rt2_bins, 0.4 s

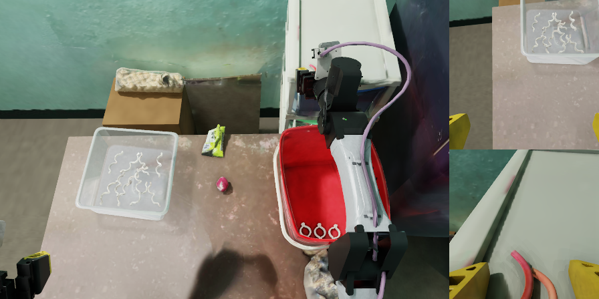R 709 -247 232, 93 0 -37, 5 -99 13, 61. L 250 350 284, 66 -5 -75, -7 -100 1, 94. Camera 153 -1 864, 46 -2 -89, -1 -100 1

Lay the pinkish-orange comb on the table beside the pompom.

0 128 128 124 128 128 128 94 128 128 128 128 128 128 1
